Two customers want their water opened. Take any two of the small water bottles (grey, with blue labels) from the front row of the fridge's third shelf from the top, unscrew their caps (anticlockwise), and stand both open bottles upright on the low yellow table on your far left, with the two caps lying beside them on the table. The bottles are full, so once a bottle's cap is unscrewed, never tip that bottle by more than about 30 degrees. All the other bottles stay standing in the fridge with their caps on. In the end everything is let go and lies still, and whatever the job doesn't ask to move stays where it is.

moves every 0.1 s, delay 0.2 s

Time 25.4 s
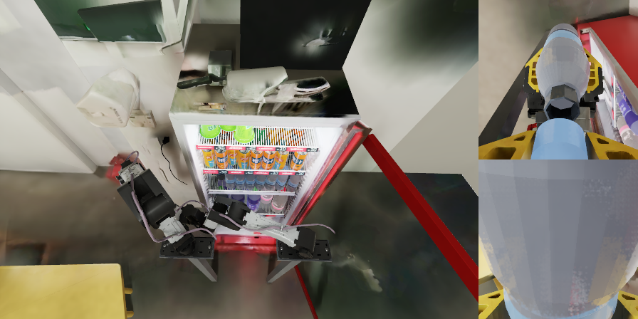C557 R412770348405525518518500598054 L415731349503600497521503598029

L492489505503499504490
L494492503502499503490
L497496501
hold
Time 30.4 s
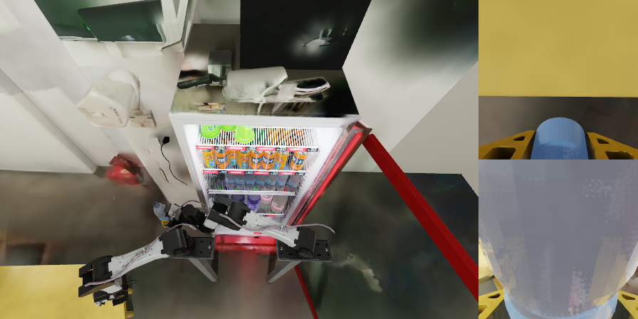C557 R412770348405525518518500598054 L352836267463592487466500594029

L486507495499500502490
L475513491498500504490
L469517489498500505490
L472515490499500504490
L482509494
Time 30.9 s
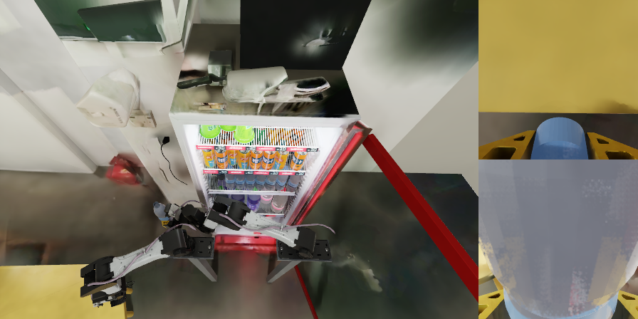C557 R412770348405525518518500598054 L348838265461591486466500594029

L485509495
L487510496
L487511496499500502490
L490510497
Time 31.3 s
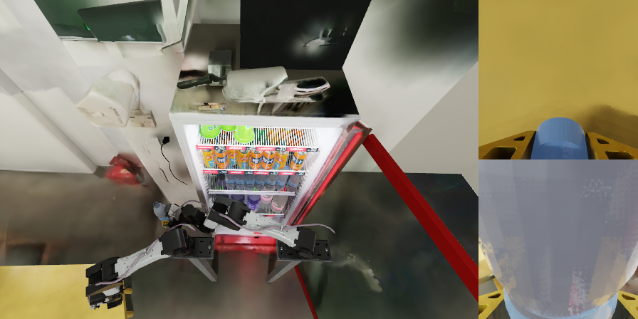C557 R412770348405525518518500598054 L343842263459590485466500594029

L491509497
L491507498
L490505497
L490505497
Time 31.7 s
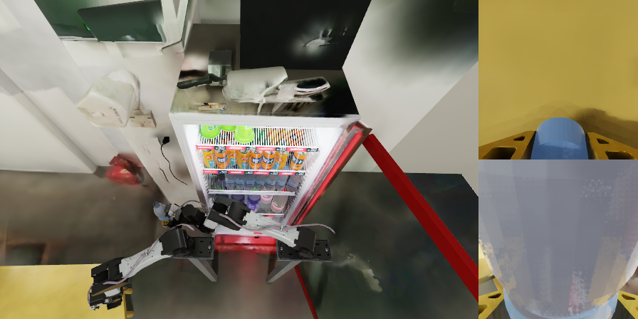C557 R412770348405525518518500598054 L340846263459590485466500594029

L490505498499500502490
L493503498
L495501499
L495499500
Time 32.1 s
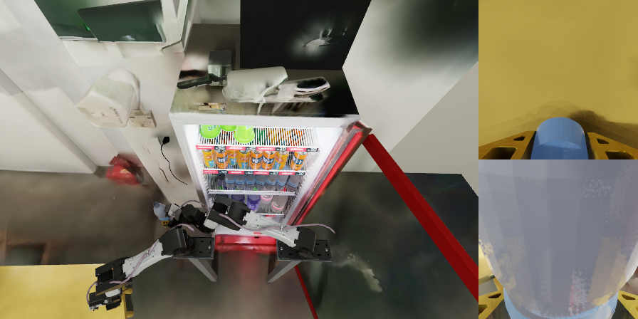C557 R412770348405525518518500598054 L338848262458590485466500594029

L494498499
L494498499
L494498499
L496498500
